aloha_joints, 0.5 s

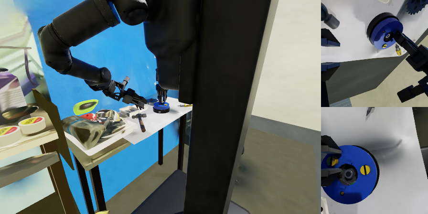R joints 128 -112 -91 -118 44 -20 62, 263 -240 67, 0 1 -100, 16 99 1, 28. L joints -62 38 -100 -98 72 36 -40, 228 -22 107, -52 -69 -50, -71 2 71, 29. Camera -402 537 393, 62 -70 -35, -75 -66 0
[-1.090, 0.660, -1.740, -1.712, 1.257, 0.620, -0.702, 0.27, 2.241, -1.955, -1.590, -2.060, 0.768, -0.357, 1.088, 0.26]

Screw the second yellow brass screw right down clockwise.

[-1.090, 0.660, -1.740, -1.712, 1.257, 0.620, -0.702, 0.28, 2.006, -2.118, -1.499, -2.008, 1.391, -1.152, 0.605, 0.27]
